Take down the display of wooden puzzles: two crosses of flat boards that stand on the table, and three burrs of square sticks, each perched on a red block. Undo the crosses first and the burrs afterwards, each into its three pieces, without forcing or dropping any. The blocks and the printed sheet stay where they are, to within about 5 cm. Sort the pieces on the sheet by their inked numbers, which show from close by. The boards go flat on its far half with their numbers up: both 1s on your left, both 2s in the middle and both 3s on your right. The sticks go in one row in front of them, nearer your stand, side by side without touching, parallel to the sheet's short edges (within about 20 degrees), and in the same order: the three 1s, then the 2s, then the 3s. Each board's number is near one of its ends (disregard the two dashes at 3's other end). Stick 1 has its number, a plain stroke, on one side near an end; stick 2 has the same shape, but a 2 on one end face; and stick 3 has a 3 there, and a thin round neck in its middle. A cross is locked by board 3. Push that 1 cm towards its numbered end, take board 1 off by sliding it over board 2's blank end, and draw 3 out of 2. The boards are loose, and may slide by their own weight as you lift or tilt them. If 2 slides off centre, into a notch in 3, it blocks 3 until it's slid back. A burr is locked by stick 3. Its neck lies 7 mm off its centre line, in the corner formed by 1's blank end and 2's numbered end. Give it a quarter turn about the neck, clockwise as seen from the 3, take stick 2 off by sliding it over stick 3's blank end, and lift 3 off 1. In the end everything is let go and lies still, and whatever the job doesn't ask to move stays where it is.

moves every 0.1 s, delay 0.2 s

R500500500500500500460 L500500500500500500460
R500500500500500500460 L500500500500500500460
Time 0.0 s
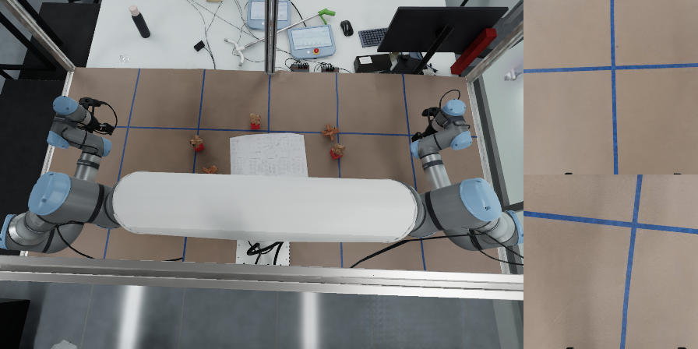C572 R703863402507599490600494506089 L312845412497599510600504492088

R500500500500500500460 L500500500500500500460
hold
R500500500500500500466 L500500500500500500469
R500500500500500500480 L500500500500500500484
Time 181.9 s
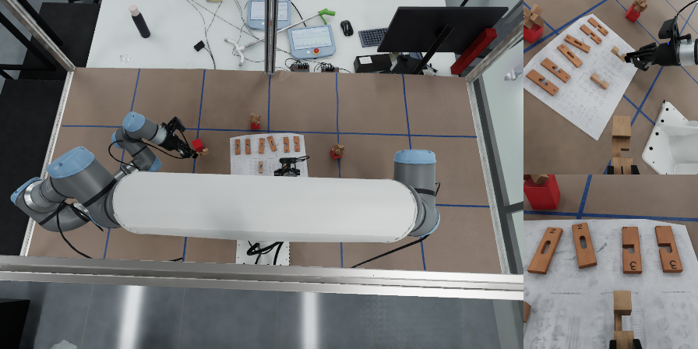C572 R534896383498583555600500504017 L429829377560579487545453424018

L505507506500496501490
L511517513499493503490
L518528522498488505490
L525541530497484508490
L532553536497479510490
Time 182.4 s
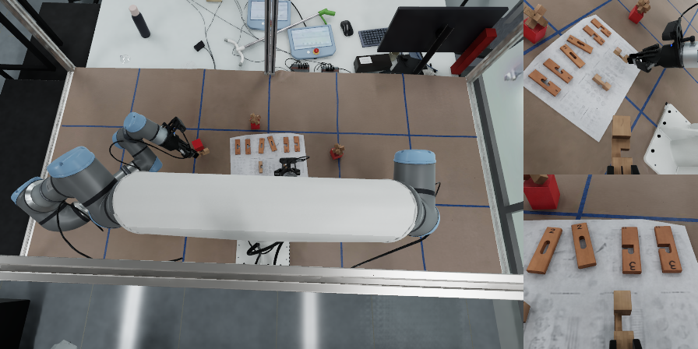C572 R534896383498583555600500504017 L430830378560579488547453425018

L538565540497475512490
L544574541498472514490
L548582540499470516490
L551587536501468517490
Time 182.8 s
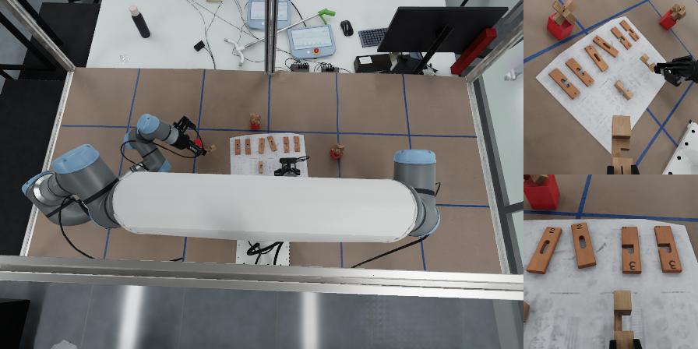C572 R534896383498583555600500504017 L436840385556583494560455433018

L553589531503468518490
L555589523505467519490
L556586515507468518490
L557580505510469518490
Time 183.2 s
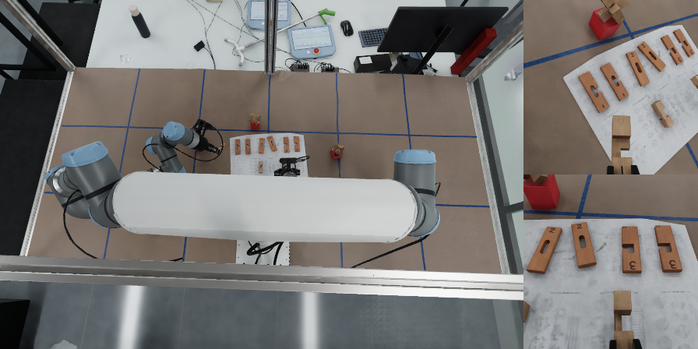C572 R534896383498583555600500504017 L450862395542590509582466454018

L557572496512472517490
L558562488514474515490
L558552481516477513490
L557542475517480511490
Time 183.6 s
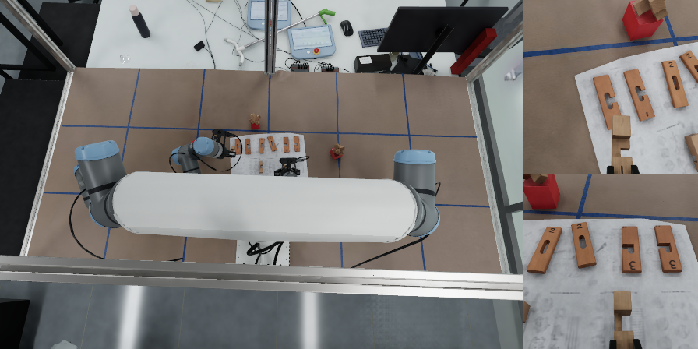C572 R534896383498583555600500504017 L463882397524594525595482476018

L555532471518484509490
L552523469517487508490
L548515469516490506490
L543509471514492504490
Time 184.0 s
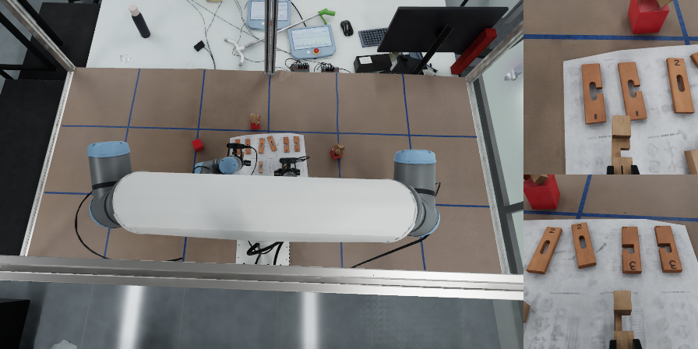C572 R534896383498583555600500504017 L477893391509591541599494492018

L535504475512494503490
L526502481509496502490
L517500487506498501490
L510500492504499501490
